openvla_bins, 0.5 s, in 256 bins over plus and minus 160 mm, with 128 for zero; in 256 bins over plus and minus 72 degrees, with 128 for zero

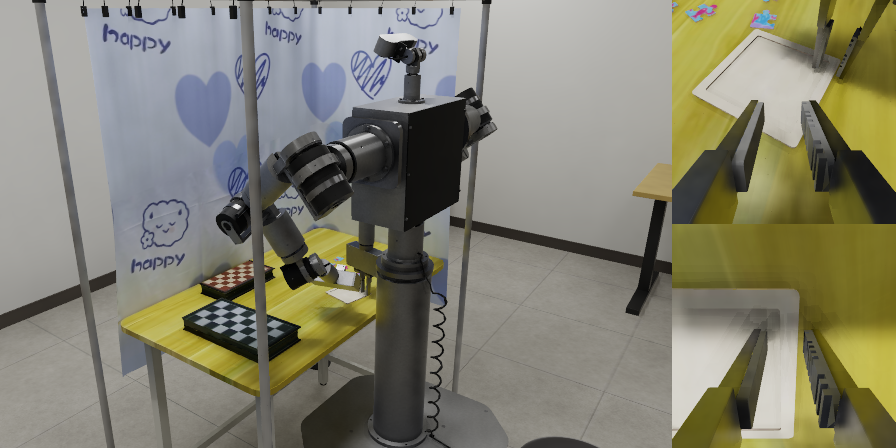R 98 220 1964, 0 94 34, 66 25 -71, 19. L 27 203 1892, 27 32 91, 94 11 -32, 20. Camera 901, 0 -94 -34

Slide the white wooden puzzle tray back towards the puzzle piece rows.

125 131 130 128 128 128 62 128 128 128 128 128 128 65
